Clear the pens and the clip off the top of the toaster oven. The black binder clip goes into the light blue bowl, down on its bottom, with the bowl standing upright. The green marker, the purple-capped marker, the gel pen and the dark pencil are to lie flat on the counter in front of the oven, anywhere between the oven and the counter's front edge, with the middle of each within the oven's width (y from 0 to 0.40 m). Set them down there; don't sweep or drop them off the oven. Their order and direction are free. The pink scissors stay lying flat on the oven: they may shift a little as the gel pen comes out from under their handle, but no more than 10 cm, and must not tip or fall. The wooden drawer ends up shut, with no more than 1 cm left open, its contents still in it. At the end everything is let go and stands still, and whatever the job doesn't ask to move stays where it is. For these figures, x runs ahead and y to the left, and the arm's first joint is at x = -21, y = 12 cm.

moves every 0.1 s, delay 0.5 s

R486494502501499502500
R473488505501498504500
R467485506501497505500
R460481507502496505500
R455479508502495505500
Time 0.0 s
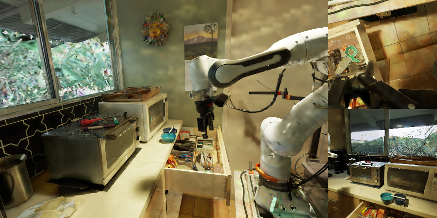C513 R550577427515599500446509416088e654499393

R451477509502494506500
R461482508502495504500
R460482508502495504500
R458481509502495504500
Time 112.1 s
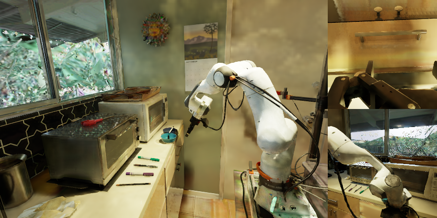C513 R541629558455588514470500405088e588508453

hold
hold
hold
hold
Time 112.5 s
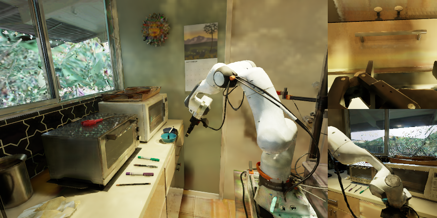C513 R541629558455588514470500405088e588508453

done
